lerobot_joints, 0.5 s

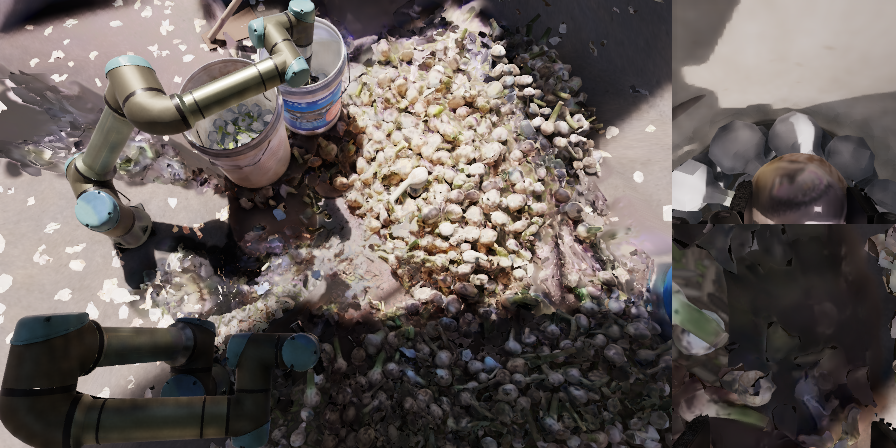R joints 58 -109 124 -106 -90 -31, 360 -377 203, 0 0 -100, 0 100 0, 87. L joints 88 -42 45 -80 -99 -32, 748 379 159, -22 -14 -96, -53 85 0, 54. Camera 448 -375 1352, 14 23 -96, 86 -52 0
{"right_j1.pos": 57.9, "right_j2.pos": -108.8, "right_j3.pos": 123.8, "right_j4.pos": -105.6, "right_j5.pos": -90.5, "right_j6.pos": -31.4, "right_grip.pos": 100, "left_j1.pos": 88.3, "left_j2.pos": -42.3, "left_j3.pos": 44.5, "left_j4.pos": -80.1, "left_j5.pos": -98.7, "left_j6.pos": -32.1, "left_grip.pos": 62}

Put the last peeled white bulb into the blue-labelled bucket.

{"right_j1.pos": 57.9, "right_j2.pos": -108.8, "right_j3.pos": 123.8, "right_j4.pos": -105.6, "right_j5.pos": -90.5, "right_j6.pos": -31.4, "right_grip.pos": 100, "left_j1.pos": 88.2, "left_j2.pos": -42.2, "left_j3.pos": 45.6, "left_j4.pos": -80.9, "left_j5.pos": -98.8, "left_j6.pos": -32.1, "left_grip.pos": 82}
